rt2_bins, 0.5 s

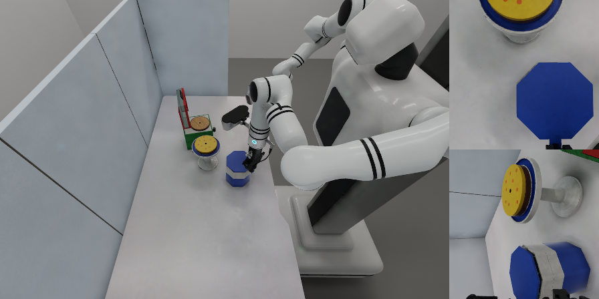R 274 -107 115, 44 76 -47, -23 -41 -88, 0. L 279 22 132, 0 0 -100, -72 -70 0, 14. Camera 375 431 730, 0 -64 -77, -100 -1 0

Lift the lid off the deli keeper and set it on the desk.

0 128 128 128 128 128 128 255 138 162 143 128 128 128 233
